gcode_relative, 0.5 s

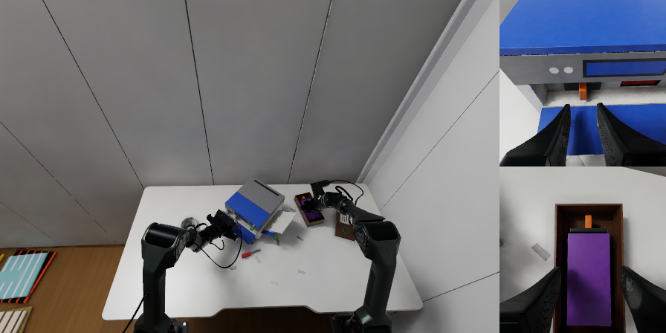R 495 -268 62, 45 12 -88, 26 -97 0, 61. L 415 107 67, 65 -55 -53, -64 -77 0, 25. Camera -84 59 985, 67 -3 -74, -3 -100 2

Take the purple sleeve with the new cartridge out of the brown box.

T1 G91 G1 X-0.7 Y0.9 Z-12.1 A0.0 B0.0 C0.0 S60.3
T2 G91 G1 X0.0 Y0.0 Z0.0 A0.0 B0.0 C0.0 S25.1
